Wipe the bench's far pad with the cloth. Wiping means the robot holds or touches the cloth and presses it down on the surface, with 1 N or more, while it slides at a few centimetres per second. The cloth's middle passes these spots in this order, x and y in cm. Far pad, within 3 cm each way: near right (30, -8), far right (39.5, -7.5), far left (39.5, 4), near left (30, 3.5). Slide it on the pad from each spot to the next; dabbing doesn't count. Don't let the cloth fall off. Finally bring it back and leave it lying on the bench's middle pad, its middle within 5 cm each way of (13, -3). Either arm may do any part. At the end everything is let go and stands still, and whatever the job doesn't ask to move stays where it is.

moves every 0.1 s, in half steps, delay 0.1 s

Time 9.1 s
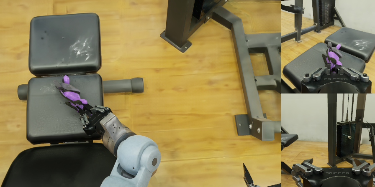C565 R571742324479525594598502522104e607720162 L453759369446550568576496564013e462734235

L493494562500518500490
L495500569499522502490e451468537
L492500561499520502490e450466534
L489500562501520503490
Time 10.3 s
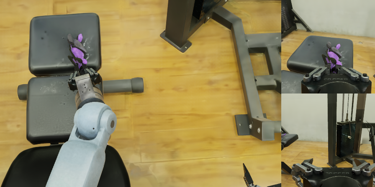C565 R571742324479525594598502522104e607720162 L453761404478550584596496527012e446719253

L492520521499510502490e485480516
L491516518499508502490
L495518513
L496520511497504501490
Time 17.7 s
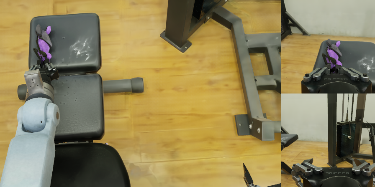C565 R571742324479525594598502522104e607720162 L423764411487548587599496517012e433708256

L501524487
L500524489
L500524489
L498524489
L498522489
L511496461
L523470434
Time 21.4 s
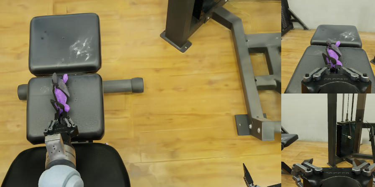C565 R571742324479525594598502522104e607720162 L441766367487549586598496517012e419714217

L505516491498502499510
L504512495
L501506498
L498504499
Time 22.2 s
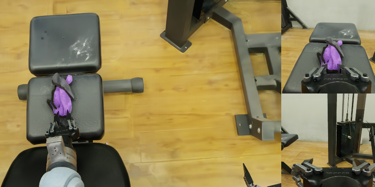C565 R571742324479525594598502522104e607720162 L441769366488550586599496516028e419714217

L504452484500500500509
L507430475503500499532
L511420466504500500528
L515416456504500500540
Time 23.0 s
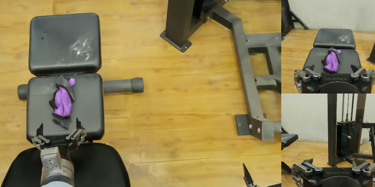C565 R571742324479525594598502522104e607720162 L443752353487551585599497517096e411706208

L502484507
L502482507
L502484507
L500486504
L500490504
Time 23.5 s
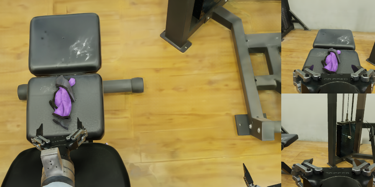C565 R571742324479525594598502522104e607720162 L444751353487550586599497517097e411706208

L499494502
hold
hold
hold
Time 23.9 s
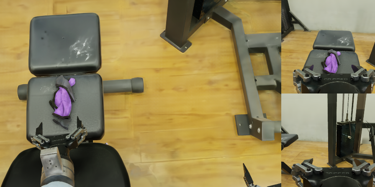C565 R571742324479525594598502522104e607720162 L444750353487550586599496516097e411706208

hold
hold
hold
hold
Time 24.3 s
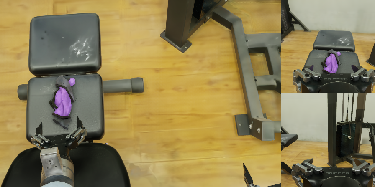C565 R571742324479525594598502522104e607720162 L444750353487549586599496516097e411706208

hold
hold
hold
hold
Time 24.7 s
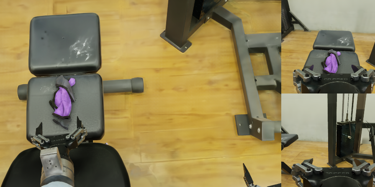C565 R571742324479525594598502522104e607720162 L444750353487549586599496516097e411706208

hold
hold
hold
hold
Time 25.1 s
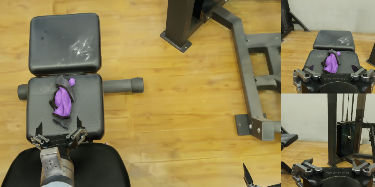C565 R571742324479525594598502522104e607720162 L444750353487549586599496516097e411706208

done
